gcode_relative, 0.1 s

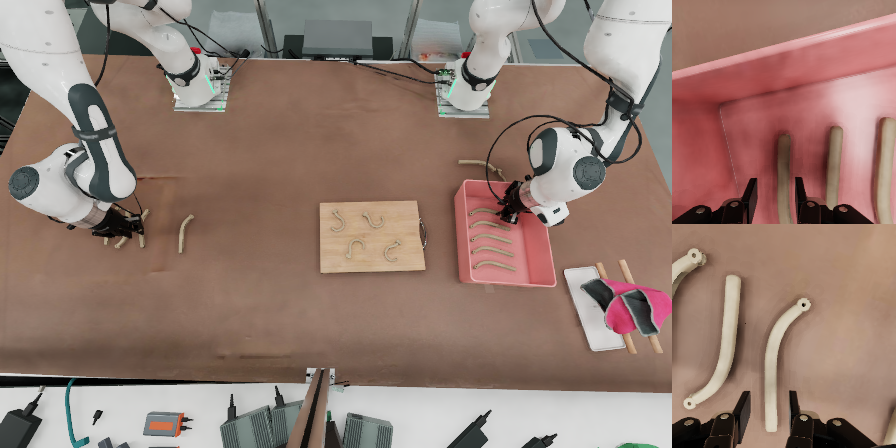R 580 -616 41, 0 0 -100, -32 95 -1, 35. L 479 570 43, -14 4 -99, 96 -26 -14, 35. Camera 839 27 932, -32 0 -95, -1 100 0

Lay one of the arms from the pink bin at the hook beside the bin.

T2 G91 G1 X-0.2 Y0.2 Z-1.8 A0.0 B0.0 C0.0 S35.3
